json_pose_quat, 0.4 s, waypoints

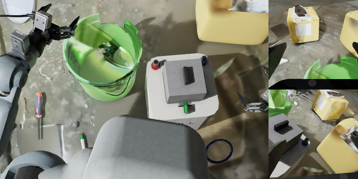R 405 -270 502, 70 58 -42, 72 -54 44, 101. L 534 322 519, 92 -27 -30, -28 -96 0, 101. Camera -5 9 1450, 32 5 -95, 16 -99 0
{"right": {"position": [0.405, -0.270, 0.502], "rotation": [0.051, -0.696, -0.475, -0.536], "gripper": 0.101}, "left": {"position": [0.534, 0.322, 0.519], "rotation": [0.082, 0.797, -0.116, 0.588], "gripper": 0.101}}

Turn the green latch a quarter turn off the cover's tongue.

{"right": {"position": [0.394, -0.247, 0.484], "rotation": [0.025, -0.607, -0.633, -0.480], "gripper": 0.062}}
